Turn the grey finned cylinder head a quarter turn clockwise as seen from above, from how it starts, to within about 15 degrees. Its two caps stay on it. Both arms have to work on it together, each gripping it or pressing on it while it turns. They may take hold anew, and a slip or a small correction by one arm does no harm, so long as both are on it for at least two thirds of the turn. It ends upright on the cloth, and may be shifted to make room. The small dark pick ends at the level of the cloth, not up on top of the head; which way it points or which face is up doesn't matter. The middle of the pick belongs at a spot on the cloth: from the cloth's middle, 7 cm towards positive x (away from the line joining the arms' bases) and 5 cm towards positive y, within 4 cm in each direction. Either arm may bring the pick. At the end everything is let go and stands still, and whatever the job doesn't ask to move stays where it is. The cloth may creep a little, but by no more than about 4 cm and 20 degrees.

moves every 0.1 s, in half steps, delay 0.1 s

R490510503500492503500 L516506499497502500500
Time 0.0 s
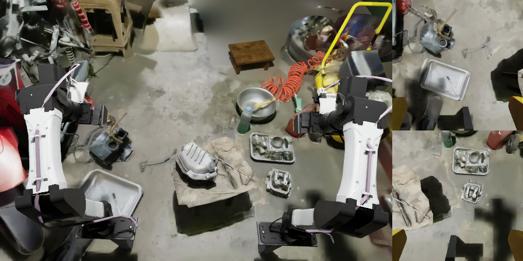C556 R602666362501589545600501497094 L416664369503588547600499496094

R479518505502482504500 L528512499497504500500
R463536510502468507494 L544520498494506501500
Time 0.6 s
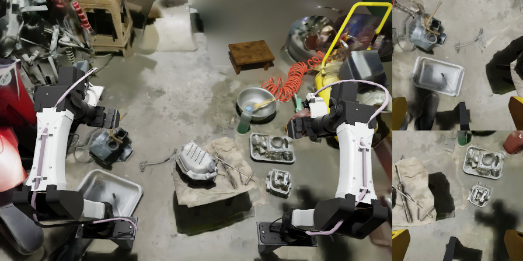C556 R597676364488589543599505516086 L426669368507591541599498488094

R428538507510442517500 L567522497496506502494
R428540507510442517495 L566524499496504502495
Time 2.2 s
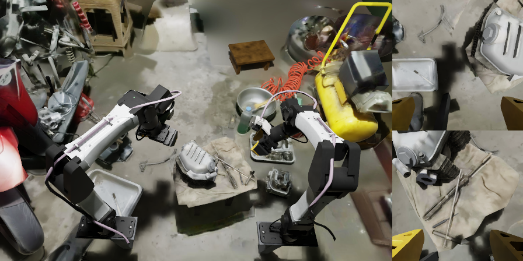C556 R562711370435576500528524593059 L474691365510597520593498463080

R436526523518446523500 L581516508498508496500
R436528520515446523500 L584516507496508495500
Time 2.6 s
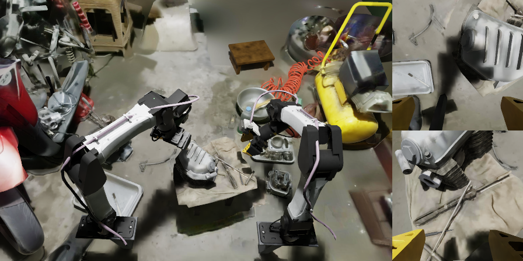C556 R552720373431570482497522598058 L487697365509598516590498457080

R438534517515446523500 L588518502495510494500
R440534518515448523500 L579522504494510495500
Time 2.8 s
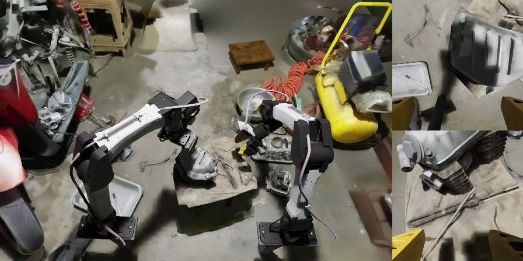C556 R549722374432569475486521597058 L492699365509599514589498455080

R445530514515454523500 L565522503492508497500
R455522511515464521500 L549520501494506498500
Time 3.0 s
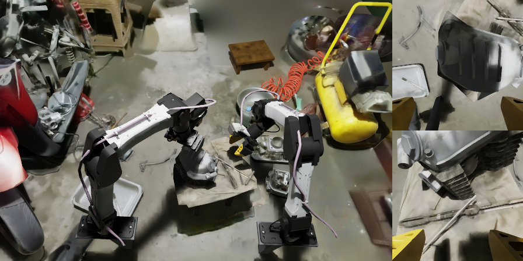C556 R544727375433566465470519593058 L498702366510599512588497452080

R461516506513472519500 L536514499495504496500
R464512501511480515500 L530510497497502498500
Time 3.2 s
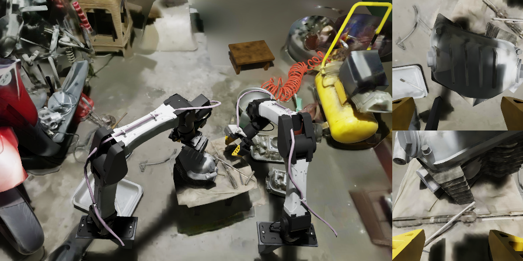C556 R542729375434565462462515591058 L500704366509599510587497451080

R467510498509484514500 L527508500
R470508497506488512500 L527506500497502498500
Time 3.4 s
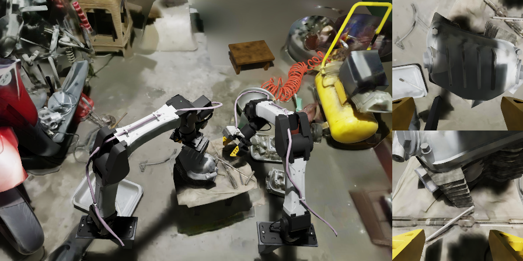C556 R540730375435565460458513590058 L501705365508599509587497451080

R472508501506490512500 L524506501
R473510503504492511500 L523504499
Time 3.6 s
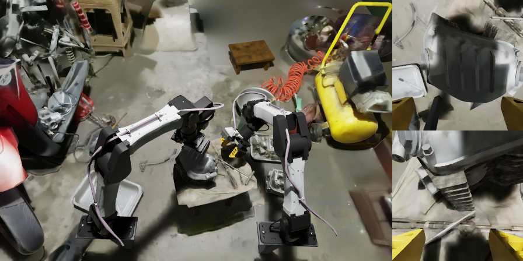C556 R539732374435564459455511588058 L502706366508599509587497451080

R473510503504492511500 L521504498497502498500
R473508503504494511500 L521506498
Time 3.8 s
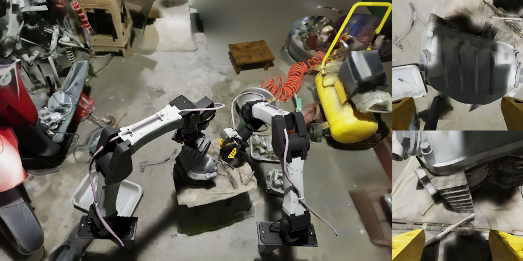C556 R538733373436564458453511588058 L502707366508599508587497451080

R478506503504496511500 L520506500
R482500504503498510500 L517502497
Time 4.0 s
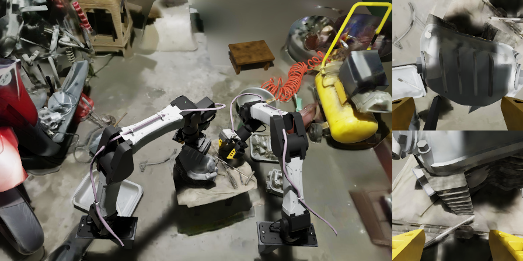C556 R537733374436564458452509587058 L503707366508599508587497451080

R486500502501498508500 L517498497
R487500501500498507500 L517498497
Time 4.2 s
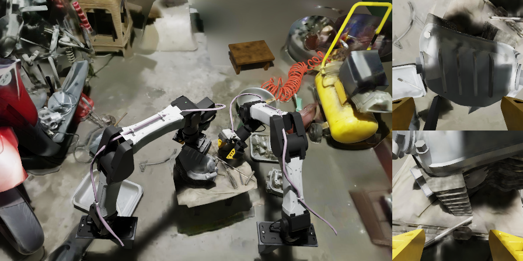C556 R536733374436564458451508587058 L503708366507599507587497451080

R486500502500498507500 L517498497
R486500502500500507500 L516498499
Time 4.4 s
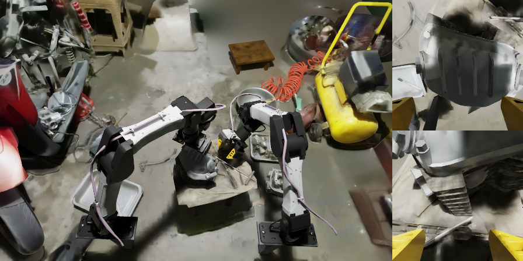C556 R536734374436564458451508587058 L503708366507599507587497451080

R489498502500500507500 L513496499
R492496501 L509496502
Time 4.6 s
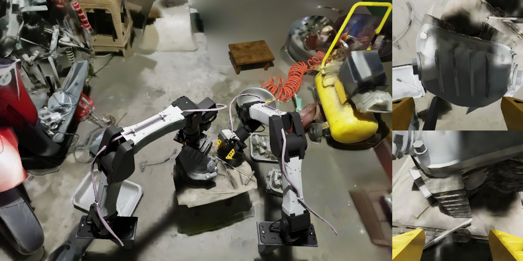C556 R535734374435563458451507587058 L504708365508599507587496450080

R496498502 L504498501
hold
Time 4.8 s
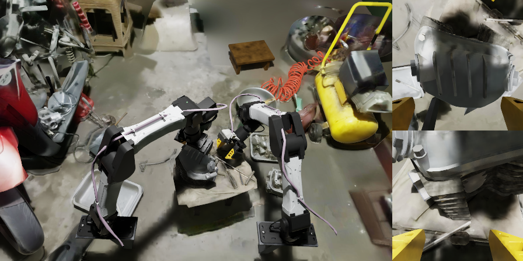C556 R535733374434562458451507587058 L505707366509599507587496450080

hold
hold
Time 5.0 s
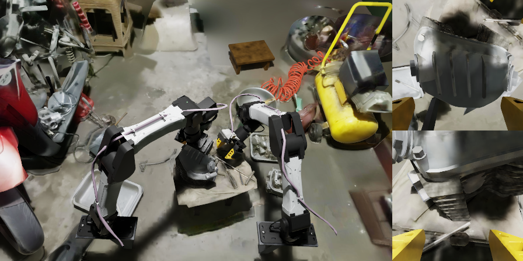C556 R535733374433561458451507587058 L505707366509599507587496450080

hold
R494504495504494501500 L505508494498496503500
R486508489508486503500 L509514487496492505500
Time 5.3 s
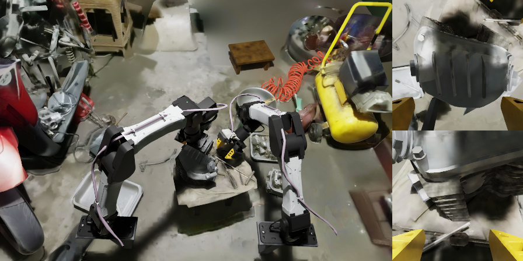C556 R534733374433561458450506587058 L505707365509599507587495451080

R479516482508484503500 L508522486494490505500
R475522479508486503500 L504524488495490506500
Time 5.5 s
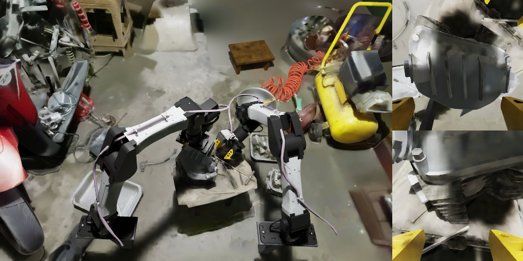C556 R533734373434562457448504585058 L506709364508599506587496452080

R485516484503492502500 L499516494496492505500
R491518478 L495516496495496506500
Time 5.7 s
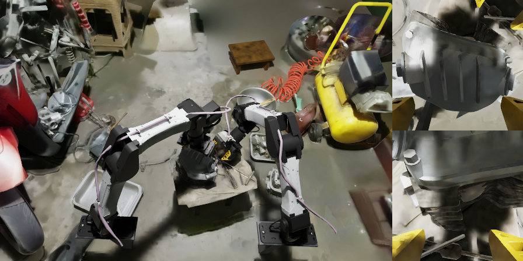C556 R530735373435562457444499583058 L507710364507600505589496454080

R493522475 L494516498495498506500
R493524472492500497500 L496516499496498505500
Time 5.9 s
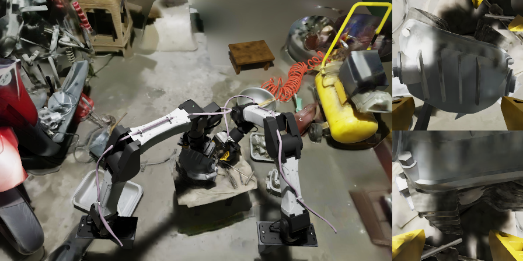C556 R529736373435562457443497582058 L507712363506600504589497455080

R494520471491502496500 L497512500
R495520474491502496500 L496510502
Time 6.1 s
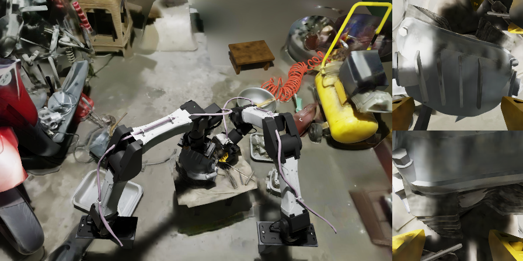C556 R527738372435562457442496582058 L507713363504600503589497455080

R498518476491504496500 L492512501496498505500
R497516478491504496500 L490514503496498505500
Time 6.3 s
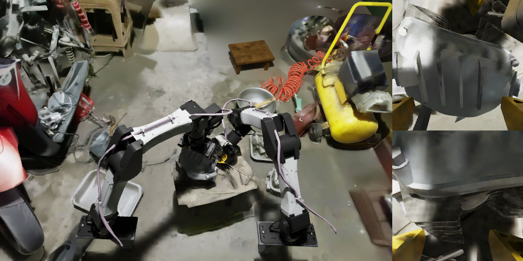C556 R527739371435563457442497582058 L507714363504600503589497455080

R496516475491504496500 L492516504496500505500
R498512479491502496500 L492508504
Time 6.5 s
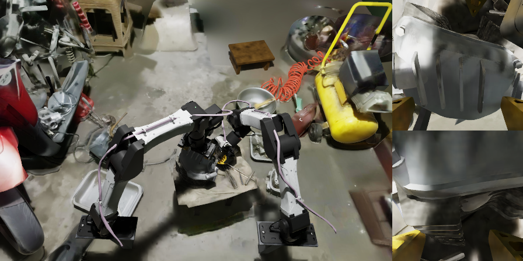C556 R526740370435563457443497582058 L507715363503600502589498455080

R500508480491502496500 L492502504
R500504483492502497500 L492500504
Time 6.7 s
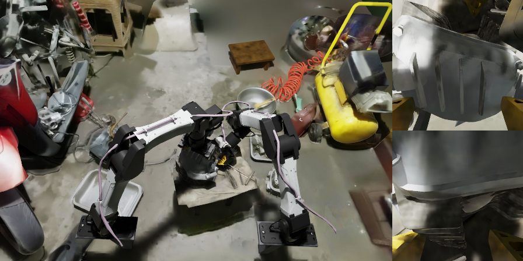C556 R526740370435563457443497582058 L507716363503600501589498455080

R502504484492502497500 L494500505
R502504484492502497500 L494500505
R502504484492502497500 L495500504
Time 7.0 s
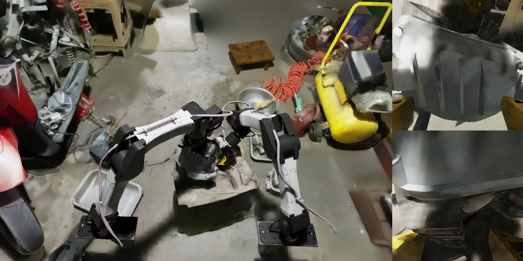C556 R526740370435563456443498582058 L507716363503600501589498455080

R502504487494502498500
R503502492
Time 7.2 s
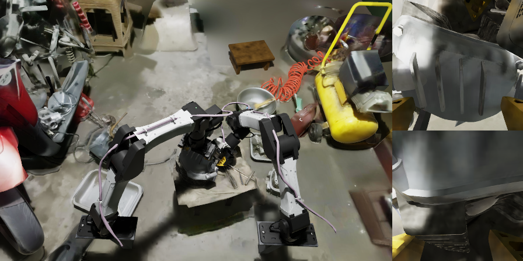C556 R526741368436562455443500582058 L507716363503600501589498455080

hold
R502496501
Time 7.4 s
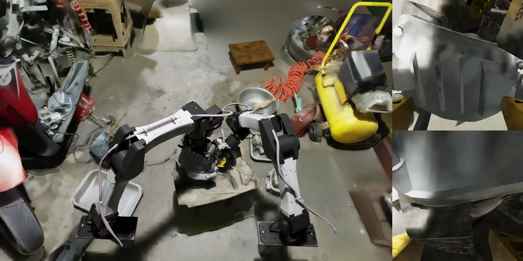C556 R526741368436562455443501582058 L507716363503600501589498455080

R500496503
R500496503
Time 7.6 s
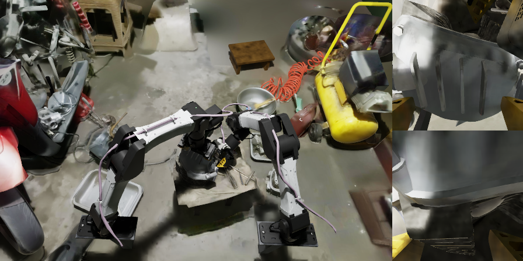C556 R526741368436562455443501582058 L507716363503600501589498455080

R500496503
R500496503
R500496503
R502496501
R500496503
hold
L500518500498498503500
L498534499494498508500
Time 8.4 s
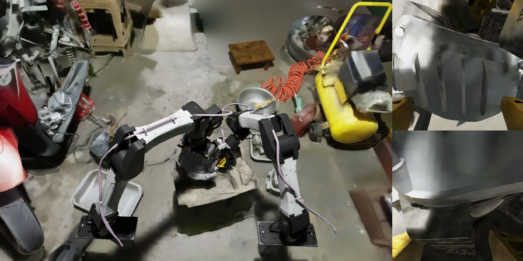C556 R526741368436562455443501582058 L507716363502600501589498455080

L498532499494498508500
L498524499495498506500
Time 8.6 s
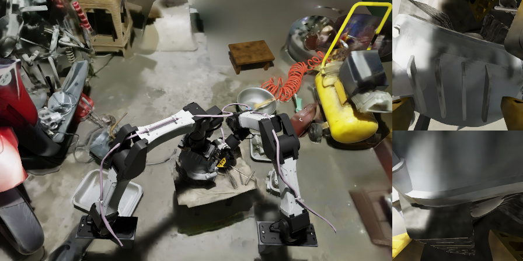C556 R526741368436562455443501582058 L506718363500600499589500455080

L497520498
L498520496
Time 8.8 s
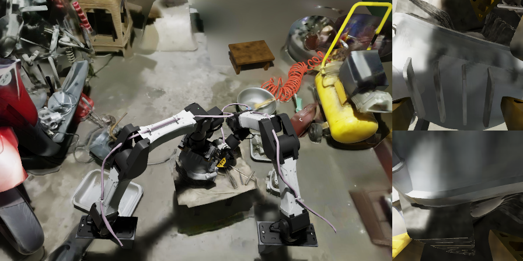C556 R526741368436562455443501582058 L506719363499600499589500455080

L496518495
L495518496496498505460
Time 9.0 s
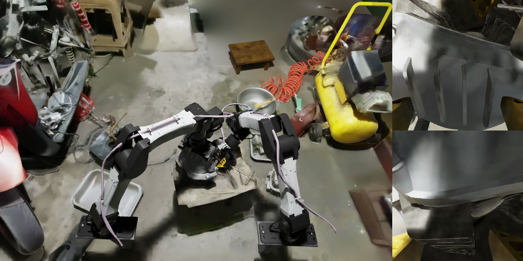C556 R526741368436562455443501582058 L506719363499600499589500455080

L496518495496498505460
L499518494498500503460
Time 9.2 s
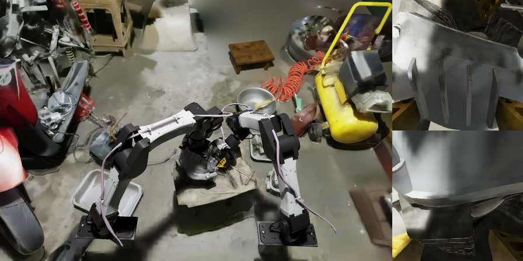C556 R526741368436562455443501582058 L506719364499600498589500455066

L500518493498500503460
L499518494498500503460
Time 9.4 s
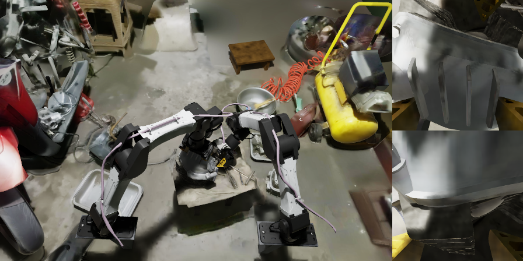C556 R526741368436562455443501582058 L506719364499600498589500455066

R502492501 L498506496
R502488501 L498498496499500502490
R500486500 L500492497
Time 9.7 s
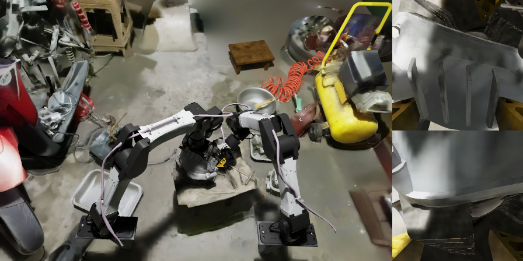C556 R526741368436562455443501582058 L506719364499600498589500455066

R500486500 L500486497
R500488500 L503480500501498498490
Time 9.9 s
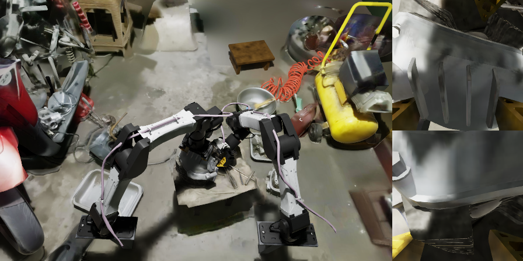C556 R526740368436562455443501582058 L506719364498600498589501455066

R499488502 L503474500
R499486502 L503468500
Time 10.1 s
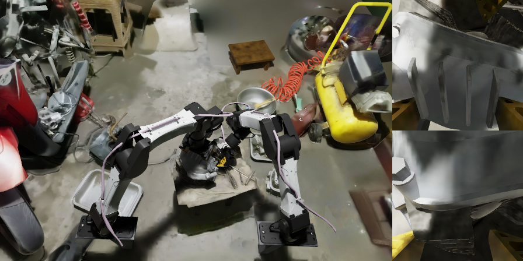C556 R526739367436562455443501582058 L506719364498600498589501455066

R499486504 L503466500
R499488504 L502466501504500495490
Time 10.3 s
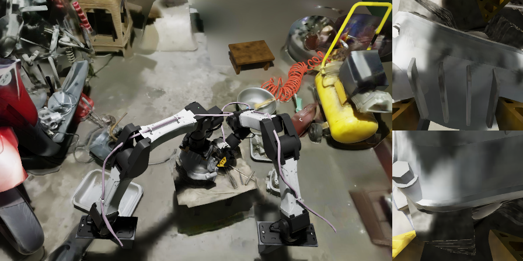C556 R526739367436562455443501582058 L506719364498600497589501455066

R498492506 L502468501504500495490
R498494506 L503468500505500496490
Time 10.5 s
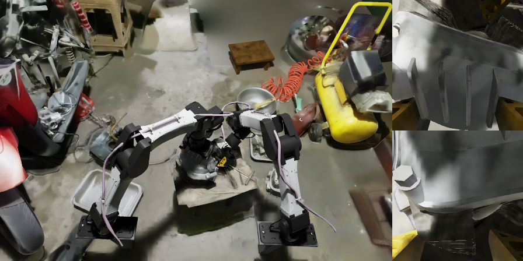C556 R526739367436562455443502582058 L506719364497600497589501455066

R498494506 L503468500505500496490
R498494506 L502468501504500495490
R498494506 L502468501504500495490
R499496504 L502468501505500494490
